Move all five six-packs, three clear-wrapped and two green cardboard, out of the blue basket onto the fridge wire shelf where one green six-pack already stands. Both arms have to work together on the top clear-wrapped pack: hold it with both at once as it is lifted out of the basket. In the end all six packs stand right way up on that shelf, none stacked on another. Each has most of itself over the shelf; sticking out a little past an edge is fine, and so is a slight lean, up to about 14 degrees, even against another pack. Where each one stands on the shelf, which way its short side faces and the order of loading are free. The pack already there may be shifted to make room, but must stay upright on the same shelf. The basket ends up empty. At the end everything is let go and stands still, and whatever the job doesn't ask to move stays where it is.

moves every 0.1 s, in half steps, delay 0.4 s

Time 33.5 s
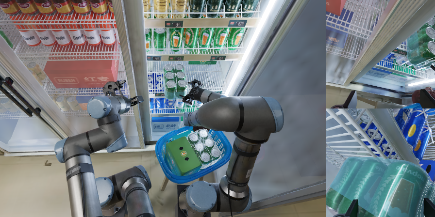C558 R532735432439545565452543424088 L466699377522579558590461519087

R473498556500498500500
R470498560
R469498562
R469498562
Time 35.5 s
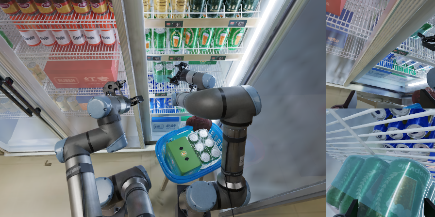C558 R515734465437545564453543423088 L466699377522579558590461519087

R467498563
R467498563
R467498563500498500500
R467498563
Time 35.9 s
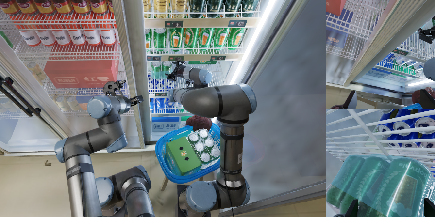C558 R511734472437545563453543423088 L466699377522579558590461519087

R467498563
R467498563
R467498563
R467498563
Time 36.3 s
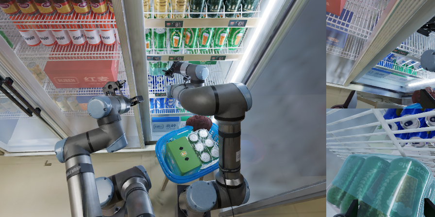C558 R507734480437545563453543423088 L466699377522579558590461519087

R469500562
R470500560
R471500557
R472500554
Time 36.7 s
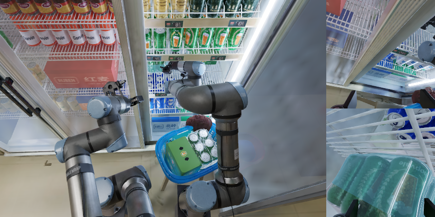C558 R502733488437545563454543422088 L466699377522579558590461519087

R473500552
R475500549
R476500546500498500500
R487500531
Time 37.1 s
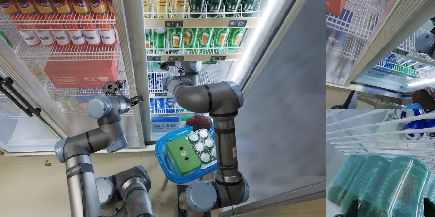C558 R499733494437545563454543422088 L466699377522579558590461519087

R499500518
R524500490
R548500470
R559502459
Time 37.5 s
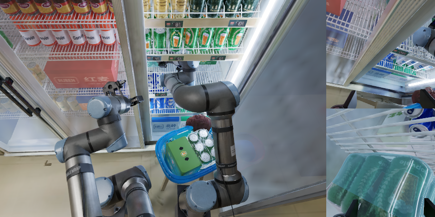C558 R496733501437545563454543422088 L466699377522579558590461519087

R562496456
R547496466
R531496477
R518496486
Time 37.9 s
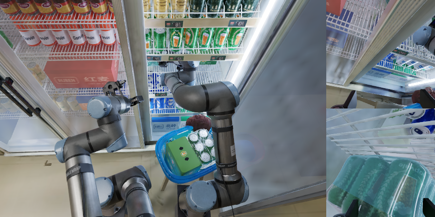C558 R497734501436545562455543422088 L466699377522579558590461519087

R510496492
R505496496
R504496499
hold
